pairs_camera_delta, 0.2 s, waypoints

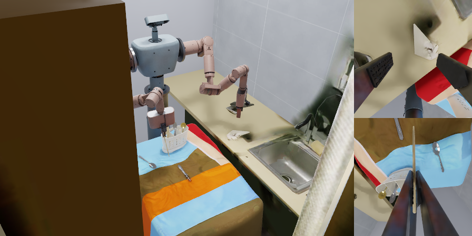R -79 97 1849, 7 71 70, -96 23 -14, 4. L 431 -36 2141, 1 84 55, -33 52 -79, 82. Camera 1334, 0 -83 -56

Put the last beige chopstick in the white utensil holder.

R: position x=+11 y=-64 z=+20 rotation rx=+12.0 ry=-0.7 rz=+4.6 grip=-4 | L: position x=+0 y=+0 z=+0 rotation rx=+0.1 ry=+0.0 rz=+0.0
